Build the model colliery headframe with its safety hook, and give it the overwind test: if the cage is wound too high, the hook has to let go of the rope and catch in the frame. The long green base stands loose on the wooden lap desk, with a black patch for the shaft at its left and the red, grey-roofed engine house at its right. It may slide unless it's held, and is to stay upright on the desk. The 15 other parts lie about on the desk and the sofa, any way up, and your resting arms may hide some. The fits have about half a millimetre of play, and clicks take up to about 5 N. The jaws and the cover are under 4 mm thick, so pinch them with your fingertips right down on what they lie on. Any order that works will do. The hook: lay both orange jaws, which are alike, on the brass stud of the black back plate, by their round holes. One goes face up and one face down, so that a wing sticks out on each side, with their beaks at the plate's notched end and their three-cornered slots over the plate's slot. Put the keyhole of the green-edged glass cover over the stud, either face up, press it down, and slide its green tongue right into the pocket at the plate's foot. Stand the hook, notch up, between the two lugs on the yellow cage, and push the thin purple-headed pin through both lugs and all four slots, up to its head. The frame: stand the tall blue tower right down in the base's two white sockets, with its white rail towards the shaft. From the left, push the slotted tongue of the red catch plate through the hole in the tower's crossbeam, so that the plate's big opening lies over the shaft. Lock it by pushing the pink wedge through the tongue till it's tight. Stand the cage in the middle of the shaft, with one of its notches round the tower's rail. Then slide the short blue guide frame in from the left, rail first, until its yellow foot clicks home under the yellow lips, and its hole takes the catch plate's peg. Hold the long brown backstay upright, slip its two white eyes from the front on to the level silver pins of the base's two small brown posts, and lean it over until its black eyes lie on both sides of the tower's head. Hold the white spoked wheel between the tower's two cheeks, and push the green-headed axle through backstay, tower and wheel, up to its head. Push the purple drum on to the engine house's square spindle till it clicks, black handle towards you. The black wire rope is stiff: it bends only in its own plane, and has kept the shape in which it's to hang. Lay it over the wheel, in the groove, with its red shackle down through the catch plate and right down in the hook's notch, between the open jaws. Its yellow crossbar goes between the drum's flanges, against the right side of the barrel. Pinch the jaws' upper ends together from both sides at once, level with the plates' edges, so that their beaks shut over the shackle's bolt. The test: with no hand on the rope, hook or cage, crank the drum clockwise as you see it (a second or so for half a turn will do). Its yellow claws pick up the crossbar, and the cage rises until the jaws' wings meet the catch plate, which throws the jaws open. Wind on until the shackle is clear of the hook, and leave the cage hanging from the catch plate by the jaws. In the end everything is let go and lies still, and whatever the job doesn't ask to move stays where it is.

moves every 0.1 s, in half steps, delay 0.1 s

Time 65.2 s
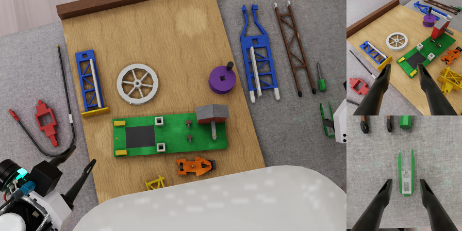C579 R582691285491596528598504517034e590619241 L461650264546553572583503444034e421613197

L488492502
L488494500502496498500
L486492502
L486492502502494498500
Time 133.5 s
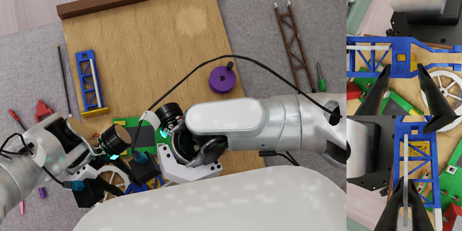C579 R501657254486592463457528586005e554611266 L481664249562563453423536447033e438610238

R497498495498494500496
R497498495
R496498497
hold
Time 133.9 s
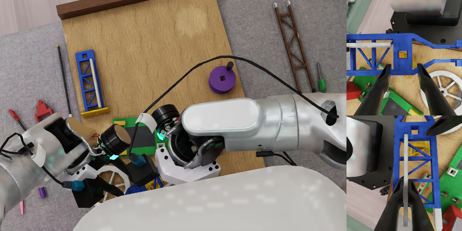C579 R500657253488592462455529584005e553611266 L480664249562563453423536447033e438610239

hold
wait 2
L502500498
L505502497
L505502497
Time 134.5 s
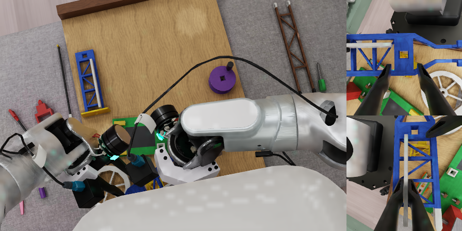C579 R500657253488592462455529584005e552611266 L481664248562563454423537447033e438610239

L505502495498500502500
L503502496
L503502496
L503502496
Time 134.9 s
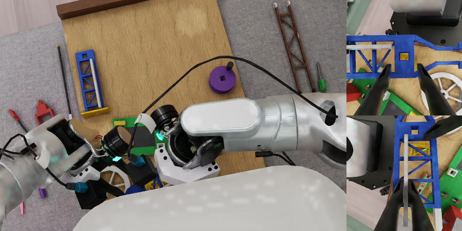C579 R500657253488592462455529584005e552611266 L481664248562563453423536447033e438610239

L505504497
L505504497
L505504497
L505502497e505494507
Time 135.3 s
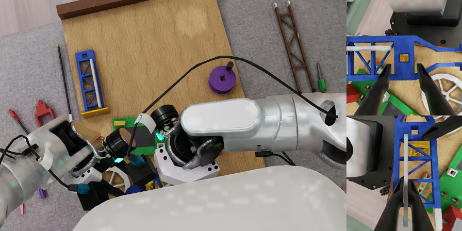C579 R500657253488592462455529584005e552611266 L482665247562563453423536447033e438610239

L505502497e507494507
L502504498
L503504496
L503504496
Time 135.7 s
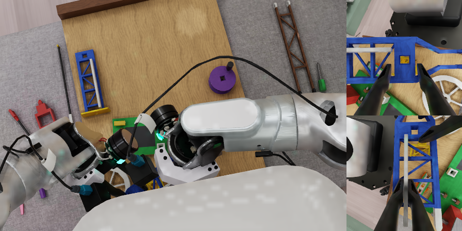C579 R500657253488592462455529584005e552611266 L483665247562563453423536447033e439610240

L505504497
L505504497
L505504497
L505504497
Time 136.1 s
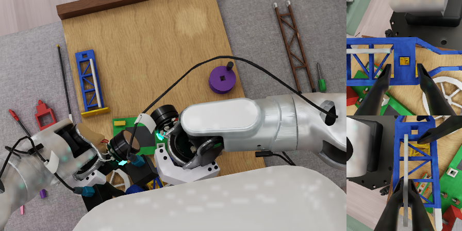C579 R500657253488592462455529584005e552611266 L484666246562563453423535447033e439610240

L505504495
L505504497
L505502497
L505502497
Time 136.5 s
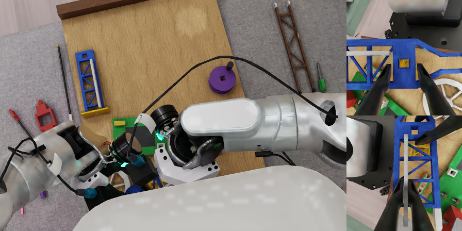C579 R500657253488592462455529584005e552611266 L484667246562563453423535447033e440611240

L505504497
L505504497
L504504499
L502502498498500500467
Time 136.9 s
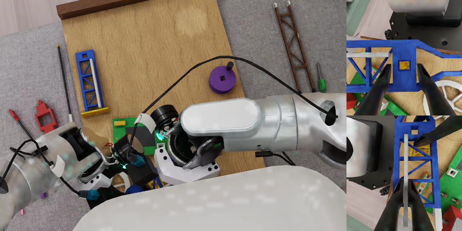C579 R500657253488592462455529584005e552611266 L485668245562563453423535447033e440611240

L500500498498500500467
L500500500500498500473
L500500500500498500473
L500500500500500500473
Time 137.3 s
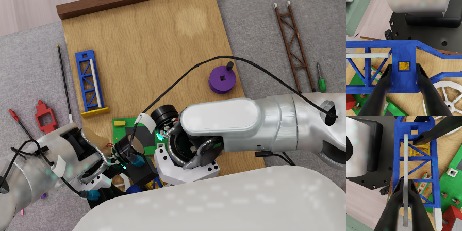C579 R500657253488592462455529584005e552611266 L485668245562563453423535447028e440612240

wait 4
R500500500500500500514
R500500500500500500509
R500500500500500500506
hold
